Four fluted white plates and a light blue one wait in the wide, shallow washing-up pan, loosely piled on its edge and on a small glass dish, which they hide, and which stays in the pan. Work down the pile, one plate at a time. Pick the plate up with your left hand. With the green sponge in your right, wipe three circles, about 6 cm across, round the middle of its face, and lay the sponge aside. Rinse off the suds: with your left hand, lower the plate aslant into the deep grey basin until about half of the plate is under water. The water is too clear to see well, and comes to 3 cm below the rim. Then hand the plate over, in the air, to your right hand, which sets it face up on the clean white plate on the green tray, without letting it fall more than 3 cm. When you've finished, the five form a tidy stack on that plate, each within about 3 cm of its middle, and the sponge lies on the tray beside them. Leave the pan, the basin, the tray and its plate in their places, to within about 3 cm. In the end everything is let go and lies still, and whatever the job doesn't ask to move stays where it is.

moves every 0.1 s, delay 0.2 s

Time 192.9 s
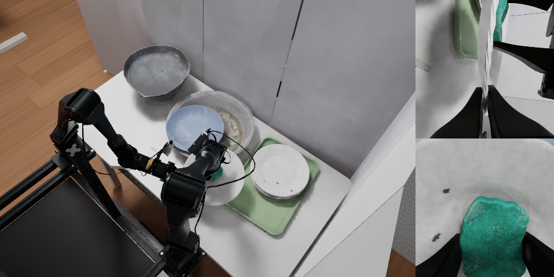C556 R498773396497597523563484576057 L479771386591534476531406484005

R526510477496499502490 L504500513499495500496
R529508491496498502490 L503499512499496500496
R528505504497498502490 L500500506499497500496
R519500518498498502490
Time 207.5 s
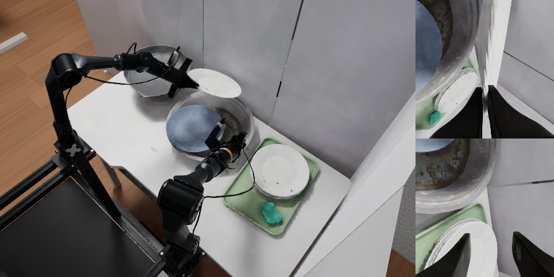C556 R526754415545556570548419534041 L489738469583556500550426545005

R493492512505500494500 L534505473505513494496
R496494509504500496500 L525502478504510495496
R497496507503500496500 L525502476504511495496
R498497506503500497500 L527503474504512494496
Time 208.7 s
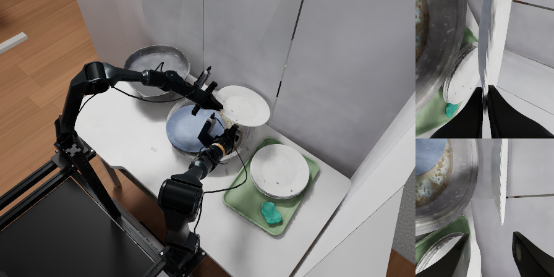C556 R522749421548545575539412527041 L512750452586548481551416519005

L510495482500508495496
L509494483500507496496
L508494483500507496496
L507493483500507496496
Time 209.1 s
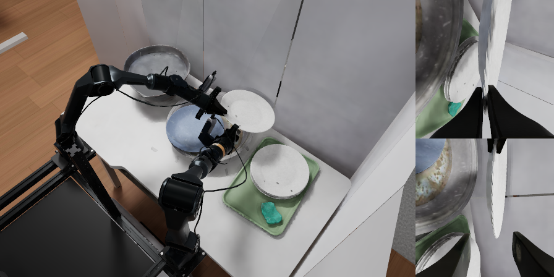C556 R522749421549544575539412527041 L516752448586546477550415515005

L507493482500507496496
L507493483500506496496
L505492485499505496496
L503490487499505497496
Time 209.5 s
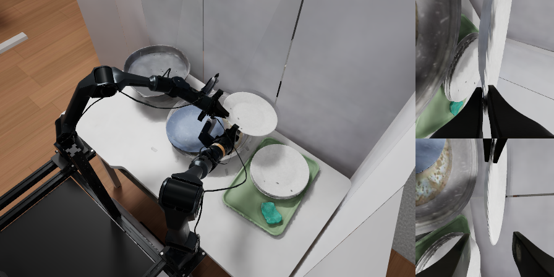C556 R522749421549544575539412527041 L518753446585546475549414512005

L502490489499504497496
L502489489499504497496
L501490489499504497496
L501490489499504497496
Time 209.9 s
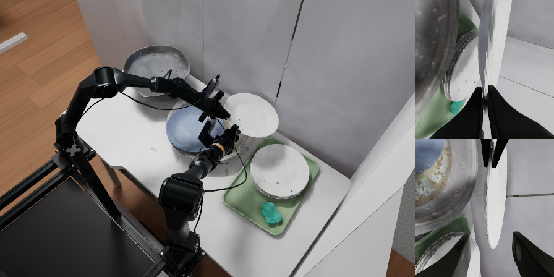C556 R522749421549544575539412527041 L518754445586545474549413511005

L501491491499503498496
L501492494
L501494497
L500496500
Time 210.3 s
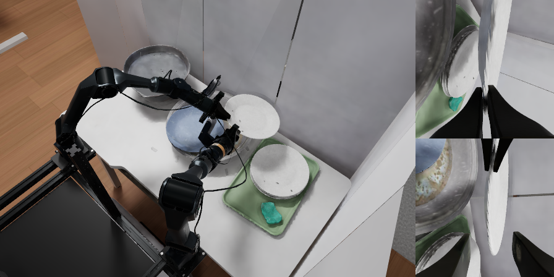C556 R522749421549544575539412527041 L519752443585543472548413510005

L500498501
L500498501
hold
hold
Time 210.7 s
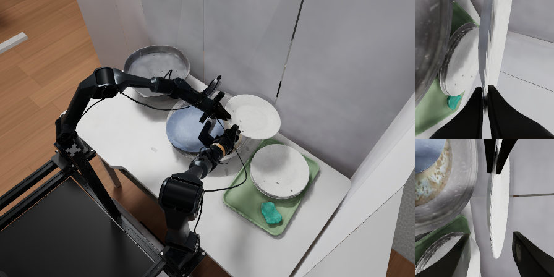C556 R522749421549544575539412527041 L519752442586543471547413511005

hold
hold
hold
hold
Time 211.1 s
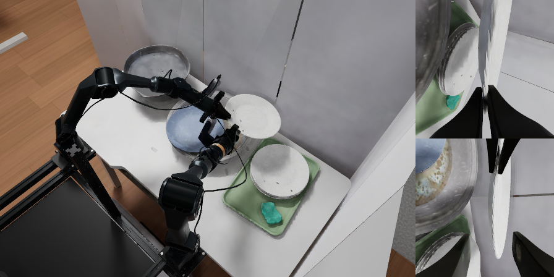C556 R522749421549544575539412527041 L519751442586543471547413511005

R505502508499500500500
R509505515498500500500
R509503515
R509502514
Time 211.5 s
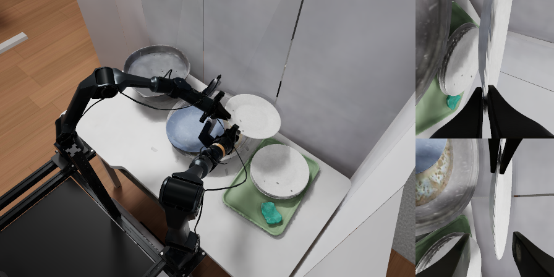C556 R523750422549545575539412528041 L519751442586543471547413511005

R508502513499500500500
R508502513
R506501510
R506501508
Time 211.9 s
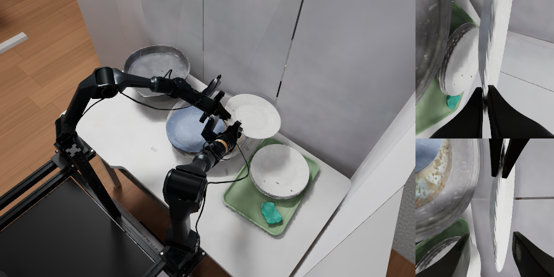C556 R525752426549546574539413529041 L519751442586543471547413511005

R505501507
R505501508
R506500509
R506499509
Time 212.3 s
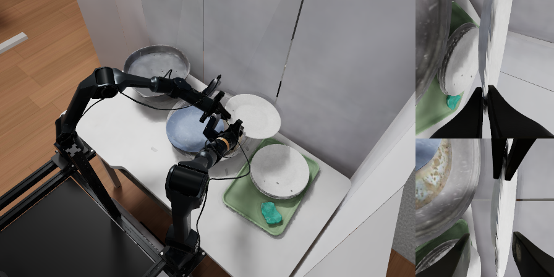C556 R527754429549547573539413530041 L519751442586543471547413511005

R505498507501500500460
R504497504501500500460
R503496503501500500475
R502498501500500501495
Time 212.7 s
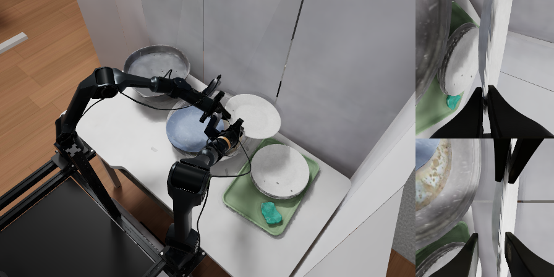C556 R528755431549547573539413530015 L519751442586543471547413511005

hold
hold
hold
hold
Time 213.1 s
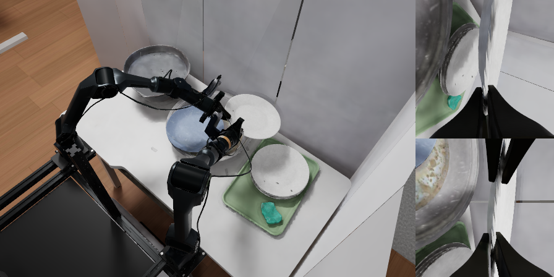C556 R528754431549547574539413529005 L519752442585543471548413510005

hold
hold
hold
L500499499500500500526
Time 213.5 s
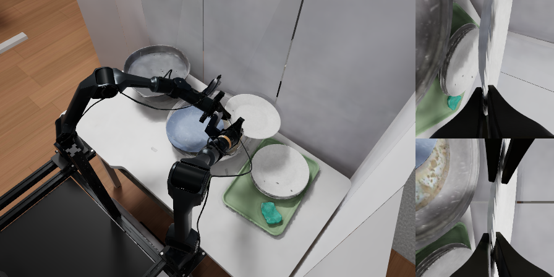C556 R528755431548547574539413530005 L519752443586543471548413511005

L500499499500500500526
L500500499500500500518
R500497502 L499507499
R500497502 L499509499
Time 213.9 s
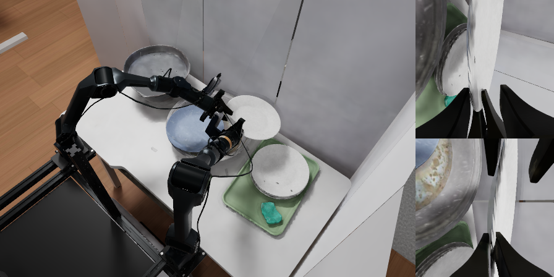C556 R528755431548549573541414531005 L519749443586542472546412510029

R500497502 L499508499
R500497501 L499508499
R501497501 L488503502
R500498501 L478498506
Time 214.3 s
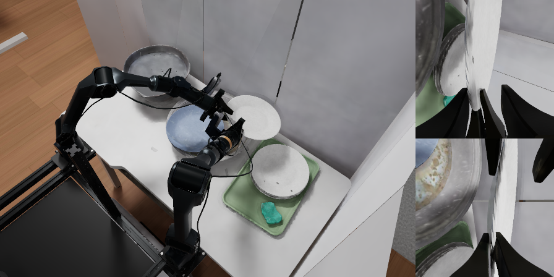C556 R528755431548548573541414530005 L519749443586541472546412510030

R502500497501501499496 L467490507503502502500
R504501494500502499496 L462481509507504502500
R505503492500503499496 L463480508509505503500
R509505486499505498496 L463483503514507505500
